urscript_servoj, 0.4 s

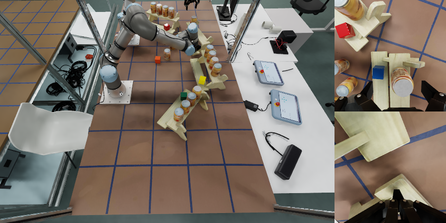R joints 110 -47 80 -142 -79 131, 689 76 60, 22 30 -93, -93 35 -10, 0. L joints -76 -110 -75 -84 90 -95, 654 404 273, 0 0 -100, 94 34 0, 88. Camera 428 -1130 1005, -1 49 -87, 100 0 -1
servoj([1.9197, -0.8182, 1.3916, -2.4795, -1.3720, 2.2923]) # right
rq_move(255) # right
servoj([-1.3215, -1.9233, -1.3163, -1.4654, 1.5682, -1.6659]) # left
rq_move(1) # left

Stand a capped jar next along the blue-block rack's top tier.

servoj([1.9203, -0.8146, 1.3907, -2.4764, -1.3727, 2.2926]) # right
rq_move(254) # right
servoj([-1.2848, -1.8627, -1.3302, -1.5128, 1.5684, -1.6289]) # left
rq_move(0) # left
